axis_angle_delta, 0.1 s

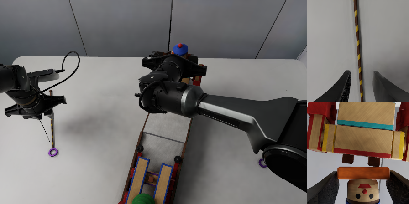R 432 -63 228, 87 -30 -39, 29 95 -10, 60. L 344 354 61, 17 5 -98, 30 -95 0, 27. Camera -35 5 665, 58 1 -81, 1 -100 0

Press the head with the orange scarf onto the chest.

right position: 0.2 -0.9 -0.9; rotation: 0.26 0.89 0.38 1.1; gripper: 4.5
left position: 0.0 0.0 0.0; rotation: 0.50 -0.78 0.37 0.1; gripper: 2.6
